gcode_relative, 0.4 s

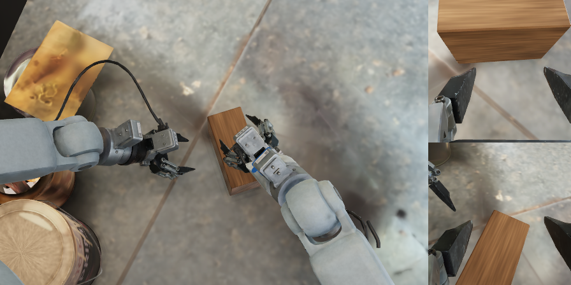R 441 58 244, 49 59 -64, 85 -49 20, 75. L 379 144 145, 30 -61 -73, -85 -52 8, 69. Camera 136 3 1329, 24 8 -97, 31 -95 0

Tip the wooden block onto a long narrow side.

T1 G91 G1 X0.4 Y-1.0 Z0.2 A0.1 B0.0 C-0.1 S75.0
T2 G91 G1 X-0.1 Y-0.4 Z0.1 A0.0 B0.0 C0.0 S69.7
